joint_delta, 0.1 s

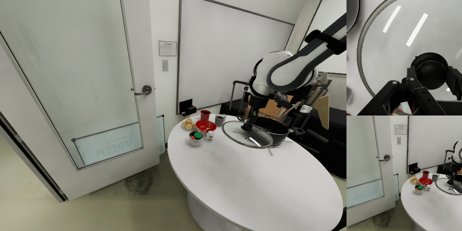R joints 7 38 -5 -113 9 152 -27, 605 23 207, 0 0 -100, -39 92 0, 45. Camera 410 657 537, 72 -51 -47, -57 -82 1

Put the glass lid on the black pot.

R478460479469512482450460
